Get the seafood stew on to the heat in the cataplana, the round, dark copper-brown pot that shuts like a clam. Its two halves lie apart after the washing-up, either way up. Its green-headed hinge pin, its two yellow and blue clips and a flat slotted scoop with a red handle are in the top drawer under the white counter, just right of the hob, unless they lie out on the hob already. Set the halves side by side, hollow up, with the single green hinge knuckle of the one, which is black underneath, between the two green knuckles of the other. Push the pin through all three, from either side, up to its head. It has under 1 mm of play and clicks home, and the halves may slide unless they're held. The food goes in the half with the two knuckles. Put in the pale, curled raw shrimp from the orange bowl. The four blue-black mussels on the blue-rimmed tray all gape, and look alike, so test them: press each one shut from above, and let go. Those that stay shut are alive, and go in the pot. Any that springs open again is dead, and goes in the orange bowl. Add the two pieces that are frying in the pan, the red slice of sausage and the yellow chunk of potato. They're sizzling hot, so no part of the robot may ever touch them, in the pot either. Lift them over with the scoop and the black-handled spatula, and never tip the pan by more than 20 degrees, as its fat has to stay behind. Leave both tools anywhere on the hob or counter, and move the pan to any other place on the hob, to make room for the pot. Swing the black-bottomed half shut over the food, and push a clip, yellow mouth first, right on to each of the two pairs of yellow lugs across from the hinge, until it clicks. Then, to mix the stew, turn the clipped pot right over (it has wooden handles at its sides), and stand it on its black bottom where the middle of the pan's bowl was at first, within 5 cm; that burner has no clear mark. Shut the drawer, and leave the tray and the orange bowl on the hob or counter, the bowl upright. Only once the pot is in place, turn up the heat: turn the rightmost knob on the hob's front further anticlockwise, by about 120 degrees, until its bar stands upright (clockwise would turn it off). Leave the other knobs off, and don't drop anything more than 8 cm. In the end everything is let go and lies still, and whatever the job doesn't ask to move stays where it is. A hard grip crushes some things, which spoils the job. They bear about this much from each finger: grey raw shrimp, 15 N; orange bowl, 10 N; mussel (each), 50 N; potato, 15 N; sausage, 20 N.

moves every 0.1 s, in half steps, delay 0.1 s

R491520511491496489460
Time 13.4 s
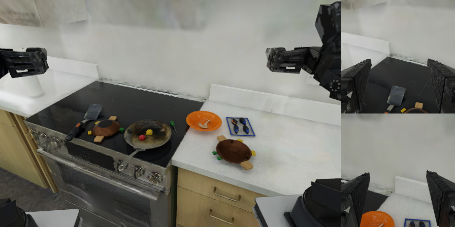C533 R570533378496497600600499504066 L417531368488497599599501512066

R484538523481492479460
R476554530474488472460
R473550534474486470467
R468550532474482470480
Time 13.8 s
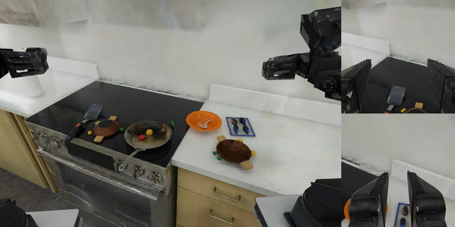C533 R568542382492513599598485510004 L417531368488497599599501512066

R468556528474482470500
R470560522474482470500
R471562516474480470500
R473554510476480470500
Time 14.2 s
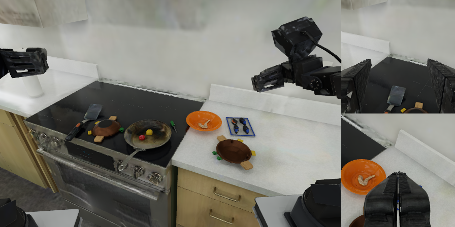C533 R564555386487533594592469524000 L417531368488497599599501512066

R477544506480482470500
R480544505482482471500
R480544503484480471500
R480546501484478469500
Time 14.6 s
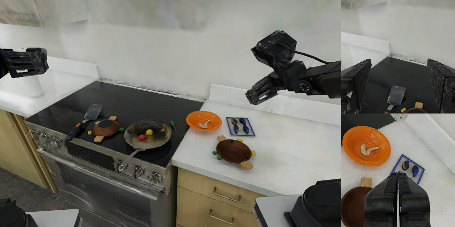C533 R561566386486548587582456538000 L417531368488498599599501512066

R480548499482478469500
R480550497482478467500
R478550496482478469500
R480552495482478469500
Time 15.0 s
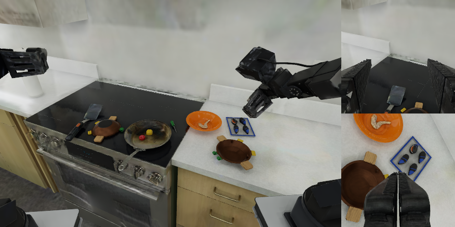C533 R559578385487564576563446556000 L417531368488498599599501512066

R480552495484476467500
R480552495484476467500
R480552497486474467500
R482548497488474469500
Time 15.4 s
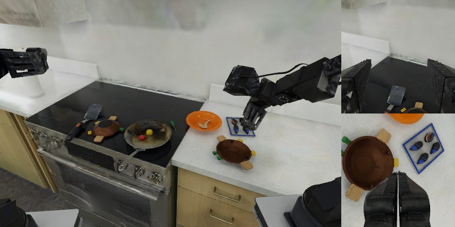C533 R557589383491574566542443570000 L417531368488497599599501512066

R482548497486472469500
R482548495488472469500
R482548493488472469500
R483548491488472469500
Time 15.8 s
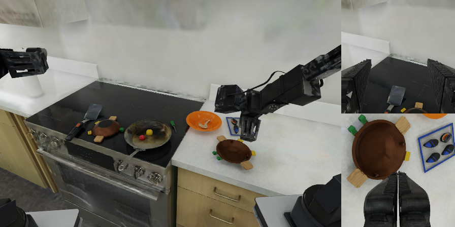C533 R556599381496581558520444580000 L417531368488497599599501512066

R485548491490472469500
R485546491492470469500
R485546491492470469500
R485544491492468469500
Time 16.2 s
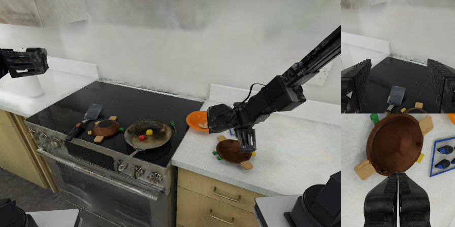C533 R554610378503586550491450586000 L417531368488497599599501512066

R485544489492468471500
R487544487492468471500
R487544485492466473500
R487544485492464473500
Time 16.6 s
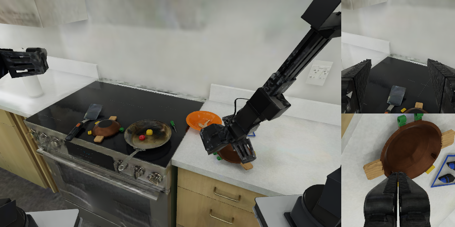C533 R554619375509589546469459586000 L417531368488497599599501512066

R487544485494464473500
R487544483494462473500
R487544481494462475500
R489544481494462477500
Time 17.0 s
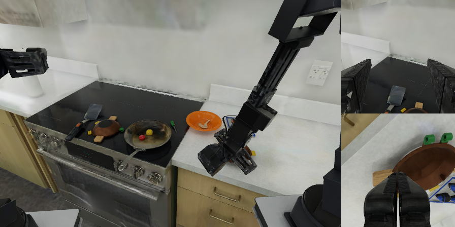C533 R553630371515590542442474577000 L417531368488497599599501512066

R487544479496462478500
R489544479496462478500
R487544479495460480500
R487542479495462484500
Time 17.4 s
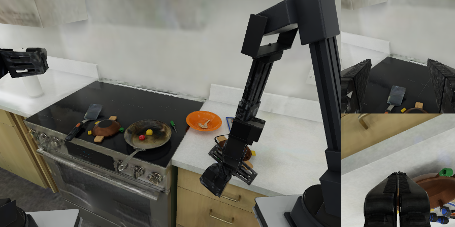C533 R552639366518590541423487563000 L417531368488497599599501512066

R489536481495466486500
R489528485497472490500
R489522487497476492500
R491516489498480494500
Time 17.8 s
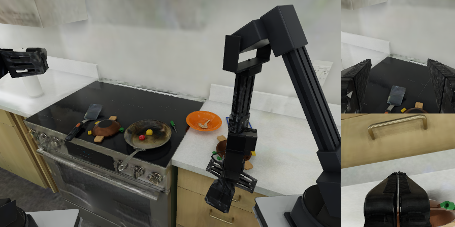C533 R552645364518590540414495551000 L417531368488497599599501512066

R490512493500484496500
R490508495500486498500
R492508493500488498500
R492508493500488498500
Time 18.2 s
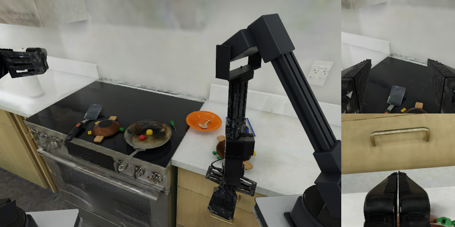C533 R552648362518590540410498544000 L417531368488497599599501512066

R490506493500488498500
R490502495500490498500
R492496499
R492494501
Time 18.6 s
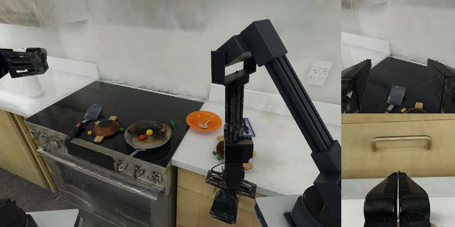C533 R551650361518590539409500541000 L417531368488497599599501512066

R492492501
R494492502
R494492502
R494492500
R496492500
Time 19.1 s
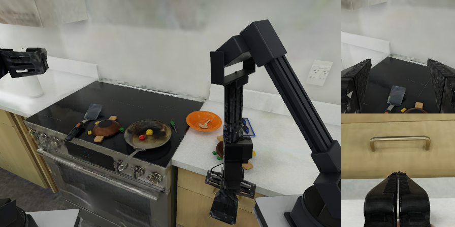C533 R551650361517590540408500540000 L417531368488497599599501512066

R498494500
R502496498
hold
hold
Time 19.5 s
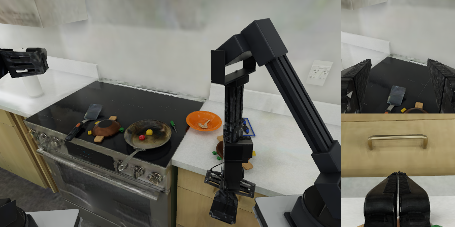C533 R550649361517590540408500539000 L417531368488497599599501512066

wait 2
R507526517
R514550531
R523566542
R523572544
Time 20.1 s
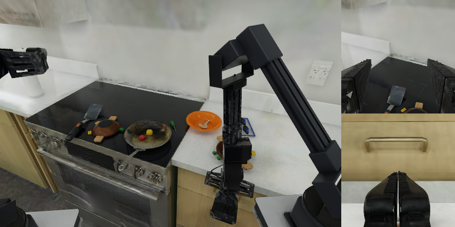C533 R552655365516590541407500537000 L417531368488497599599501512066

R521576542
R514552529
R510542523
R509544521
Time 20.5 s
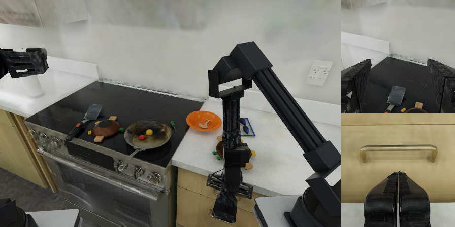C533 R554665370516590540407500538000 L417531368488497599599501512066

R510548523
R513548521
R509542517
R507536511
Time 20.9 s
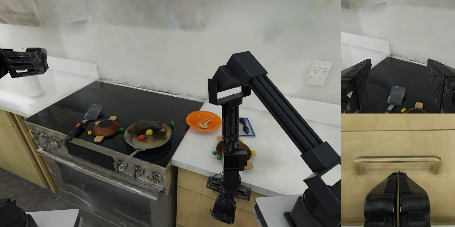C533 R555672373516590540408500538000 L417531368488497599599501512066

R500526496
R495518482
R483518459494504504500
R470522438487502507500
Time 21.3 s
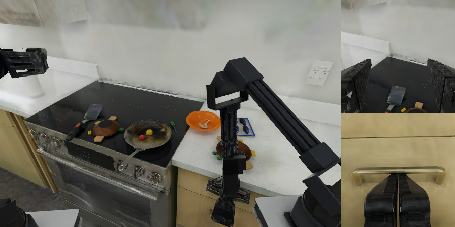C533 R555674372516590541409498542000 L417531368488497599599501512066

R464522413479496507500
R459522397476492504500
R469518407478492502500
R473516408480492503500
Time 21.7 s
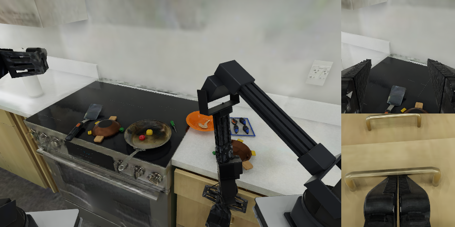C533 R548676361512593533409497541000 L417531368488497599599501512066

R476510410482496503500
R478510416482498503500
R477510408480496503500
R475508406480496503500
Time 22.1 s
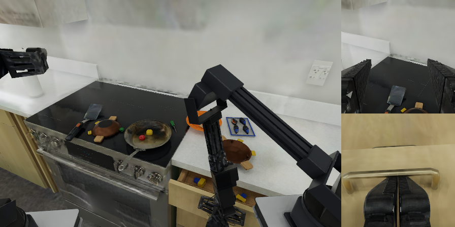C533 R543677349508596526409497541000 L417531368488497599599501512066

R476508410482494501500
R476508412482494501500
R478506414484496503500
R480506420484496503500
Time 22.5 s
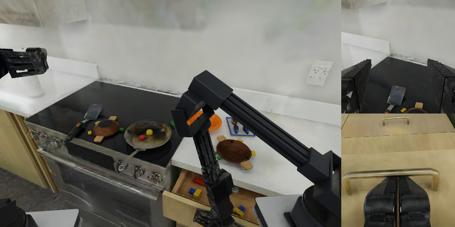C533 R537677334505599516409497542000 L417531368488497599599501512066

R490506443488494499500
R491506453490494499500
R497504458492498499500
R497504458492498499500
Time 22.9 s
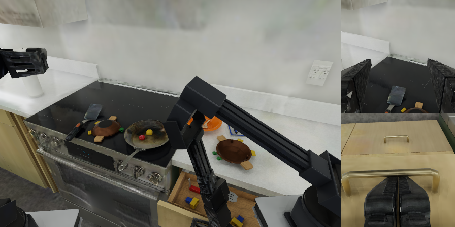C533 R534678328503599512409498541000 L417531368488497599599501512066

R497504460492496499500
R498504466492496497500
R504504470494498498500
R502504474494498498500
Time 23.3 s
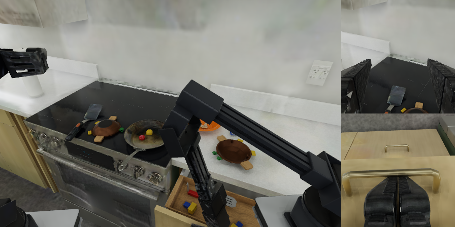C533 R532678323502600509409498540000 L417531368488497599599501512066

R500504476
R500504474494498498500
R500504478
R503504484
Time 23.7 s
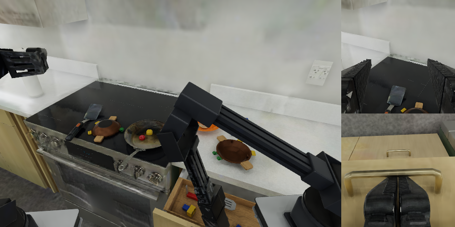C533 R532678320502600507409499540000 L417531368488497599599501512066

R503502490
R503502492
R503502492
R503502492
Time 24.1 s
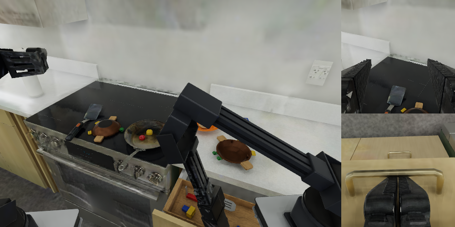C533 R532678319502600506408500540000 L417531368488497599599501512066

R502502494
R502502496
hold
R502502498
